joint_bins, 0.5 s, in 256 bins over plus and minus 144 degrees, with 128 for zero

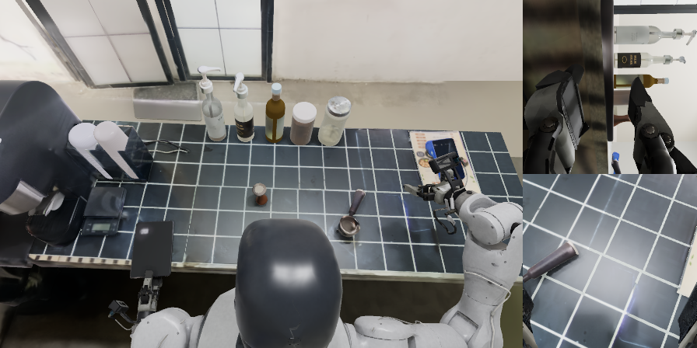R joints -67 -22 117 -104 -4 -15 80, 456 -436 243, 75 33 -57, 40 -91 1, 121. L joints -19 75 71 -120 -34 -45 -8, 175 411 2, 99 11 -1, 1 0 100, 33. Camera 16 22 1070, 46 3 -89, 5 -100 -1

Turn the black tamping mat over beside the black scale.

128 128 128 128 128 128 128 255 127 129 128 128 128 129 127 63
